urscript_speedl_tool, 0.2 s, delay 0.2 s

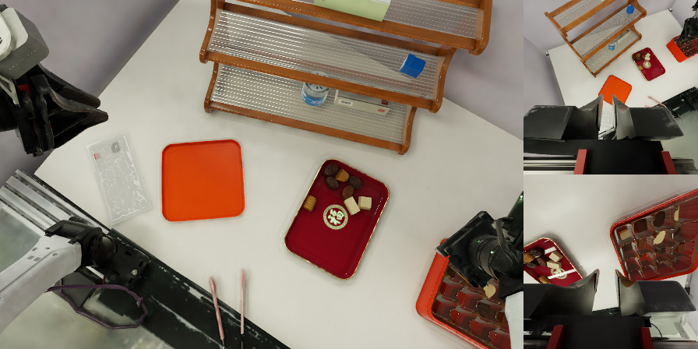R 365 651 28, 25 94 23, 65 1 -76, 31. L -210 390 199, 73 48 49, 56 -1 -83, 20. Camera 762, 1 96 27, 100 -1 0

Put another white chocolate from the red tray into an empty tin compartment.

speedl(in_tool([-0.110, -0.225, -0.017, -0.36, 0.00, 0.88]), a=5) # right
rq_move(164) # right
speedl(in_tool([0.000, 0.000, 0.000, 0.00, 0.00, 0.00]), a=5) # left
rq_move(197) # left
